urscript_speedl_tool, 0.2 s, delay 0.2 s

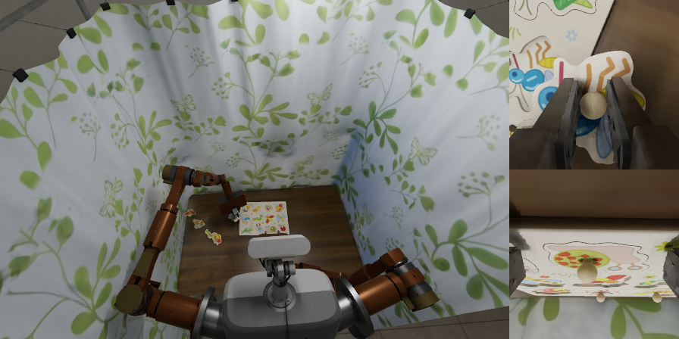R 75 1274 535, -2 71 71, -100 0 -3, 66. L -134 1214 614, 16 95 -27, -90 3 -43, 11. Camera 1298, -2 78 62, 100 2 0

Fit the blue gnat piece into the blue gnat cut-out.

speedl(in_tool([0.000, 0.000, 0.000, 0.00, 0.00, 0.00]), a=5) # right
rq_move(59) # right
speedl(in_tool([0.045, -0.076, -0.010, 0.13, 0.17, -0.49]), a=5) # left
rq_move(255) # left
